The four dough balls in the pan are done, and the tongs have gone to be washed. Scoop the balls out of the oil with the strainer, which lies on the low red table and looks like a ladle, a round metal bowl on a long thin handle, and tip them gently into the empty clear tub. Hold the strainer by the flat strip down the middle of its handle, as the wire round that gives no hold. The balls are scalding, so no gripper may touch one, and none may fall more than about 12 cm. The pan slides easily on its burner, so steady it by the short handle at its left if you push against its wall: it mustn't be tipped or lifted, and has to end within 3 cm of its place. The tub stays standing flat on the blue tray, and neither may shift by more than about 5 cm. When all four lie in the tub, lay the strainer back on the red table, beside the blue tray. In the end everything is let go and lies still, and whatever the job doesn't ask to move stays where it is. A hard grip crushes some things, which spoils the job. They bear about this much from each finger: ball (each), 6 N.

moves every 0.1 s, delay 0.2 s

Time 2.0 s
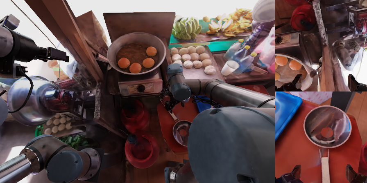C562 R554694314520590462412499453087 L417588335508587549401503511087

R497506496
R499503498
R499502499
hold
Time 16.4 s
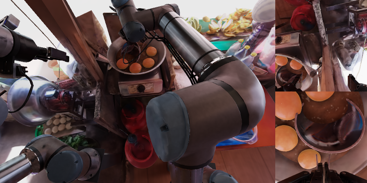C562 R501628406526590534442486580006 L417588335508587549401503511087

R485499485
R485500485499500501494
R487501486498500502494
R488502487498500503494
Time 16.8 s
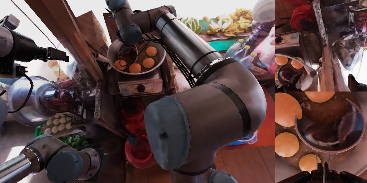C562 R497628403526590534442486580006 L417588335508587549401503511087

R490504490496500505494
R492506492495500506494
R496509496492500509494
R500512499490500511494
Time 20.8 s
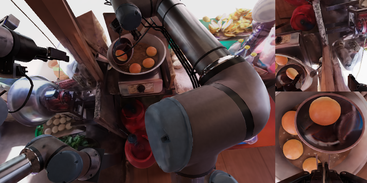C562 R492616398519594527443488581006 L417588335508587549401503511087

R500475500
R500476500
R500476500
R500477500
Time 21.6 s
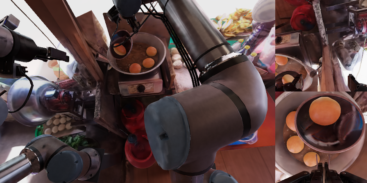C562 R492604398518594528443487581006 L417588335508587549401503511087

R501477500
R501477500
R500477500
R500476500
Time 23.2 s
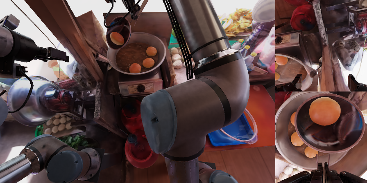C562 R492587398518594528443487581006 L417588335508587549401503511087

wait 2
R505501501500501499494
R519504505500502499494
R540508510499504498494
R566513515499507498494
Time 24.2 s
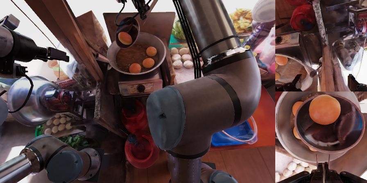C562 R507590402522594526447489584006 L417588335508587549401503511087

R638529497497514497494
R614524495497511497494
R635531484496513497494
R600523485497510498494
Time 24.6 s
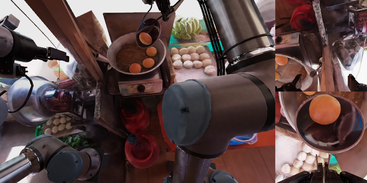C562 R536596404527594521456493590006 L417588335508587549401503511087

R624531471496513497494
R644539454495515497494
R619533458496513497494
R635541440495515497494
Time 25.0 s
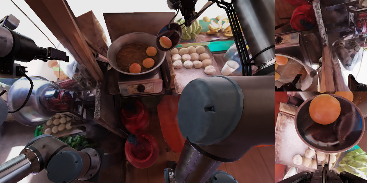C562 R565603401531594515465497594006 L417588335508587549401503511087

R598531451497511498494
R613539432496514498494
R583530445497510499494
R598539424495513499494
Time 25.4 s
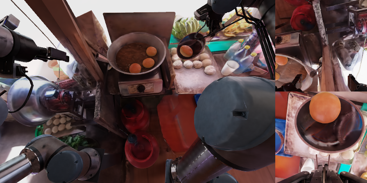C562 R595612389534594507477501597006 L417588335508587549401503511087

R606548403494516499494
R586540417495513499494
R588547399495515499494
R561534424496511500494
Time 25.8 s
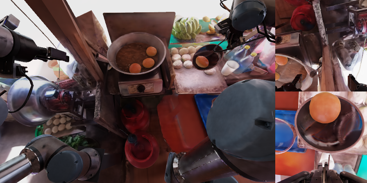C562 R623622369535593498489506599006 L417588335508587549401503511087

R562540407496512500494
R559545394495514500494
R546537413496511500494
R542541404495512501494
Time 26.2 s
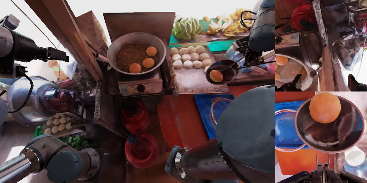C562 R637631351535593492498509600006 L417588335508587549401503511087

R534542402495512501494
R529543400495512501494
R522540405496512501494
R515534419497510501494
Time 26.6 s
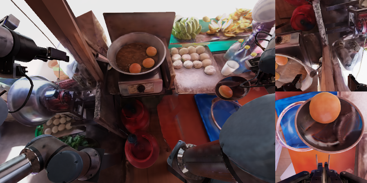C562 R649641328534593485509513599006 L417588335508587549401503511087

R508525440498507501494
R504517461498505501494
R501510477
R500505488
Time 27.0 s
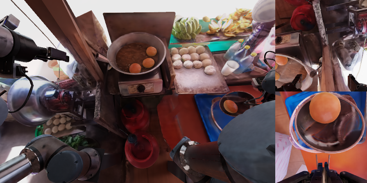C562 R653649308531593479517516597006 L417588335508587549401503511087

R500502494
R499501497
hold
hold
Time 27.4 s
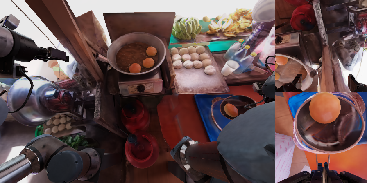C562 R654651304530593478519517597006 L417588335508587549401503511087

hold
hold
hold
hold
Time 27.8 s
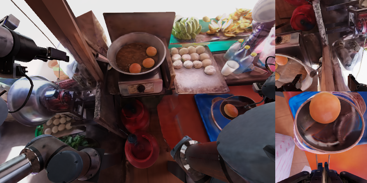C562 R653651303530593478519517597006 L417588335508587549401503511087

hold
R501505501
R502511501
R503516500500500499494
R503521499
R504522498499500497494
R505523498499500497494
R506523498498500496494
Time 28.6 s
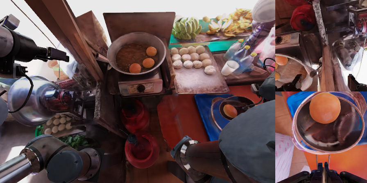C562 R654654304531592478519517597006 L417588335508587549401503511087

R506523498498500495494
R506523498498500494494
R506523498497500493494
R504522499495500489494
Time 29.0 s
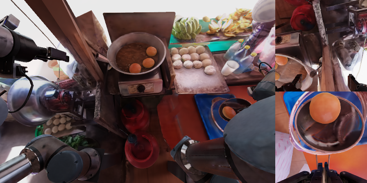C562 R655659303534591477519517597006 L417588335508587549401503511087

R501520500494500485494
R496513502492500480494
R492506503490500476494
R488498504490500476494
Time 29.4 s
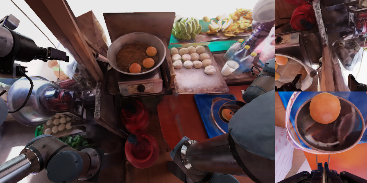C562 R656664303542587474521519596006 L417588335508587549401503511087

R486492505490500476494
R485489506491500478494
R484487506492500479494
R483487507492500480494
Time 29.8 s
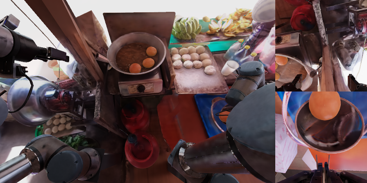C562 R654665304558575467525522594006 L417588335508587549401503511087

R483487507492500480494
R482488508492500480494
R482489508492500480494
R481490508492500480494
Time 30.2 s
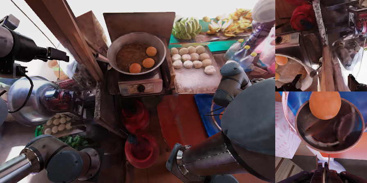C562 R650661305570561462529524593006 L417588335508587549401503511087

R481490508492500480494
R485487507494500486494
R490484505496500491494
R494481504499500497494
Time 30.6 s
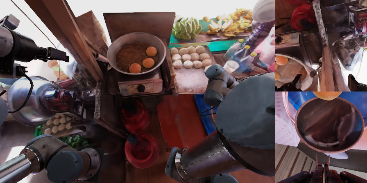C562 R646659307578546458533525591006 L417588335508587549401503511087

R497479502500500501494
R499477502501500503494
R499477501502500504494
R500477501502500505494
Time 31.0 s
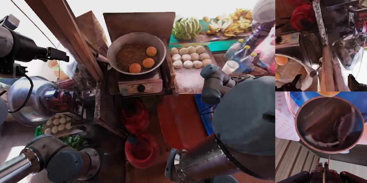C562 R644654308580542458534525590006 L417588335508587549401503511087

R500477501502500505494
R500477501503500506494
R500477500503500507494
R500477500504500509494
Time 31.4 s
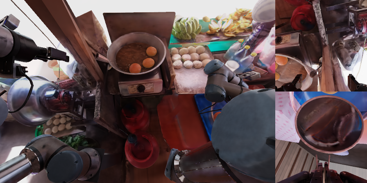C562 R643649308579545458533525591006 L417588335508587549401503511087

R500477500505500511494
R501477500506500515494
R501477500508500518494
R501479500509500523494
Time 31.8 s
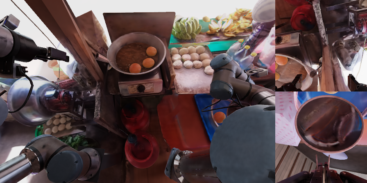C562 R643644308575552460532525592006 L417588335508587549401503511087

R500481501511500526494
R499484501512500528494
R497487502512500529494
R496491502511500526494
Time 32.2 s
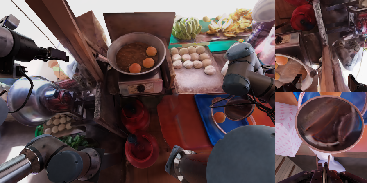C562 R644639308565567464527524593006 L417588335508587549401503511087

R495494503510500523494
R495496503509500520494
R496497503508500517494
R497498502505500512494
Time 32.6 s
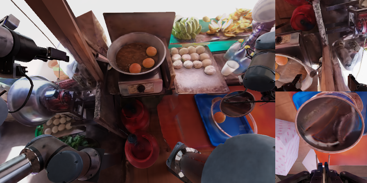C562 R643637308548583471523521595006 L417588335508587549401503511087

R498498501503500508494
R499499501502500504494
hold
hold
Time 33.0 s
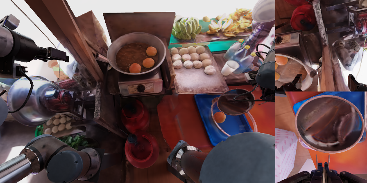C562 R642637308538589475520518596006 L417588335508587549401503511087

hold
hold
hold
hold
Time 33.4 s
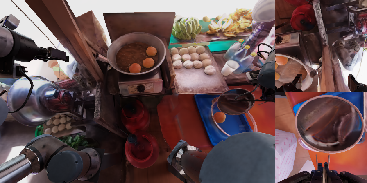C562 R642637309537590476520518596006 L417588335508587549401503511087

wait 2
R499499504500499501494
R496495516500496502494
R490491535501491504494
R481486559502486507494
R470480582503480509494
R455475604504475512494
R437471622505470514494
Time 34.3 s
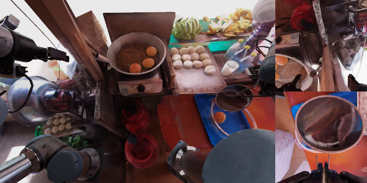C562 R639634318535591480512517598006 L417588335508587549401503511087

R446477598504475512494
R430475607504472513494
R412473613503469515494
R425479590502475512494
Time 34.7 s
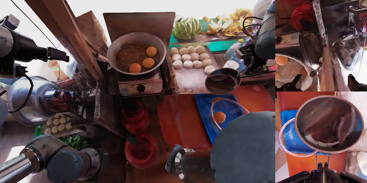C562 R628628342530595490491514599006 L417588335508587549401503511087

R403476599503471514494
R425483571502478510494
R401480580502473513494
R376478585502469515494
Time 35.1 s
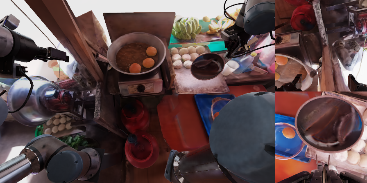C562 R607621368519598499464508593006 L417588335508587549401503511087

R394482569502474512494
R371481570502470514494
R403487548501478510494
R381485548501474512494
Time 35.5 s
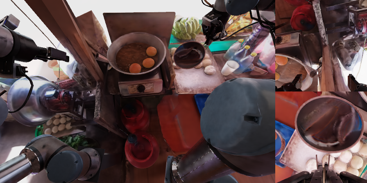C562 R584616385510599504446502584006 L417588335508587549401503511087

R363484545501472514494
R386488534501477511494
R372487529501475512494
R368488521500474513494
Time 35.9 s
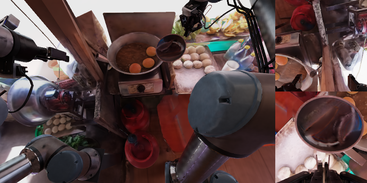C562 R552612399497600506427494569006 L417588335508587549401503511087

R395492514500479510494
R393492508500479510494
R400493503500481509494
R408494500500483508494
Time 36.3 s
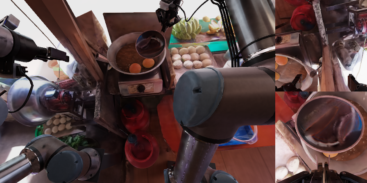C562 R527609403488599505418487555006 L417588335508587549401503511087

R426496498500486507494
R450499498500491505494
R470500498499494503494
R484502499499497501494
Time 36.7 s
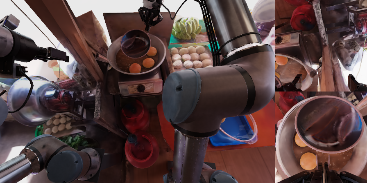C562 R506607404480598503412481543006 L417588335508587549401503511087

R492502499
R496502500
R498502500
R499502500
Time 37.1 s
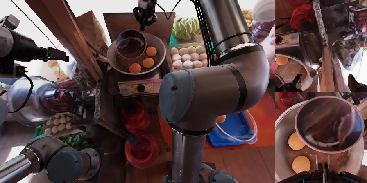C562 R501606403479598502411480540006 L417588335508587549401503511087

R500502500
hold
hold
hold
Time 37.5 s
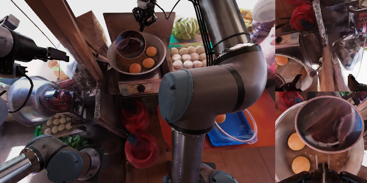C562 R500607403479598502410480540006 L417588335508587549401503511087

hold
R500501506503500501494
R499502511506500501494
R499503516509500501494
R499501519511500501494
R498503521511500501494
R498504521512500501494
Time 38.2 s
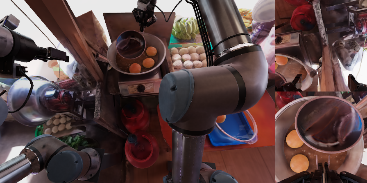C562 R500608406478597506411478539006 L417588335508587549401503511087

R498505521512500501494
R498507521513500501494
R499508519513500501494
R499510518514500501494
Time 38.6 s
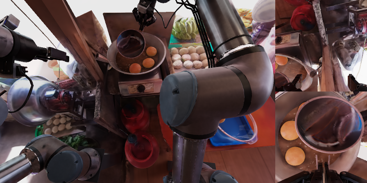C562 R499610411478596514411474537006 L417588335508587549401503511087

R499512516514500501494
R499514514514500501494
R499516511513500502494
R499517508513500502494
